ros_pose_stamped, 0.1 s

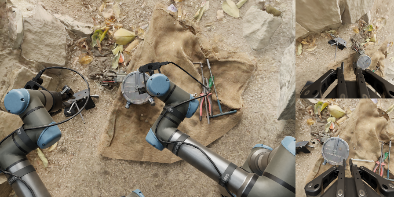R 528 -35 200, 14 0 -99, 0 -100 0, 17. L 546 305 310, 6 -26 -96, 58 -78 25, 33. Camera 352 33 1439, 11 -3 -99, -25 -97 0
right_pose: {position: {x: 0.5276, y: -0.0351, z: 0.1995}, orientation: {x: -0.997, y: 0.000, z: -0.071, w: 0.002}}
right_gripper: {position: 0.0170}
left_pose: {position: {x: 0.5460, y: 0.3047, z: 0.3099}, orientation: {x: 0.943, y: 0.305, z: -0.009, w: 0.134}}
left_gripper: {position: 0.0334}

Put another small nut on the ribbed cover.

right_pose: {position: {x: 0.5157, y: -0.0439, z: 0.2064}, orientation: {x: -0.997, y: 0.000, z: -0.071, w: 0.001}}
right_gripper: {position: 0.0167}
left_pose: {position: {x: 0.5416, y: 0.3037, z: 0.3130}, orientation: {x: 0.950, y: 0.283, z: -0.005, w: 0.133}}
left_gripper: {position: 0.0327}
